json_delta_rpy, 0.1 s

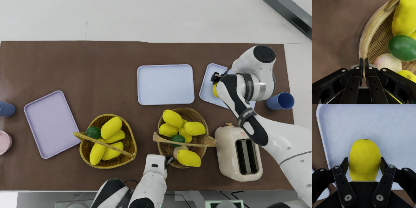R 686 -354 34, 0 0 -100, -31 -95 0, 68. L 323 -60 75, 22 -24 -95, 64 -70 33, 6. Camera 454 -4 851, 16 -2 -99, 0 -100 2

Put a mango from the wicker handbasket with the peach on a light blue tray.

{"right": {"position": {"x": 0.6, "y": 3.4, "z": 2.9}, "grip": 0.78}, "left": {"grip": 0.00}}
